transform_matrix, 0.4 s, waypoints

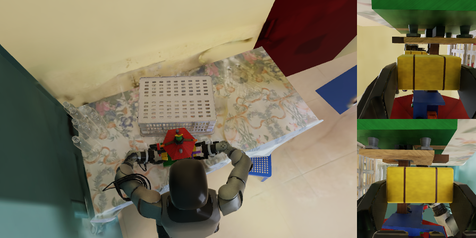R 269 -52 88, 4 88 -47, -100 4 -1, 56. L 264 102 80, 11 -91 -40, 99 12 0, 56. Camera -43 47 1163, 43 -3 -90, -6 -100 0
right matrix: -0.008 -0.999 0.044 0.269 -0.471 0.043 0.881 -0.052 -0.882 -0.014 -0.471 0.088; gripper: 0.056
left matrix: -0.049 0.993 0.112 0.264 0.395 0.122 -0.911 0.102 -0.917 0.000 -0.398 0.080; gripper: 0.056

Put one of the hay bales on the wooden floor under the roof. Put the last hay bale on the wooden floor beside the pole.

right matrix: -0.031 -0.999 0.035 0.274 -0.485 0.046 0.873 -0.040 -0.874 0.011 -0.486 0.077; gripper: 0.015
left matrix: -0.055 0.991 0.119 0.269 0.403 0.131 -0.906 0.087 -0.914 -0.002 -0.406 0.075; gripper: 0.015
